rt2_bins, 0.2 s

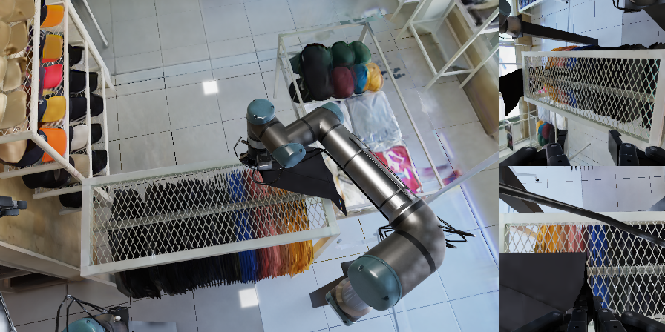R 412 -152 891, -9 0 -100, 6 100 0, 9. L 360 550 1045, 13 -64 -76, 1 76 -64, 49. Camera -63 -19 2039, 39 -8 -92, -20 -98 0

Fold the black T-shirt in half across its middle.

0 148 180 110 127 125 128 253 128 128 128 128 128 128 110
